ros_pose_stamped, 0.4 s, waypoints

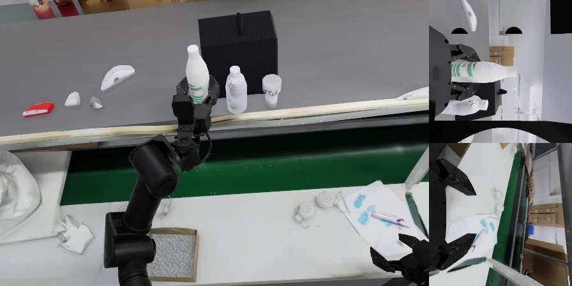R 370 -455 124, 75 30 -59, 35 -93 -2, 108. L 705 110 624, 100 -7 -7, -7 -100 0, 60. Camera 2 22 1335, 56 6 -83, -3 -100 -9
right_pose: {position: {x: 0.3705, y: -0.4547, z: 0.1242}, orientation: {x: -0.877, y: -0.157, z: -0.444, w: 0.089}}
right_gripper: {position: 0.1078}
left_pose: {position: {x: 0.7054, y: 0.1095, z: 0.6235}, orientation: {x: 0.730, y: -0.026, z: 0.683, w: 0.024}}
left_gripper: {position: 0.0597}

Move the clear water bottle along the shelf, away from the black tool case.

left_pose: {position: {x: 0.7178, y: 0.2492, z: 0.6246}, orientation: {x: 0.732, y: -0.004, z: 0.682, w: -0.001}}
left_gripper: {position: 0.0477}
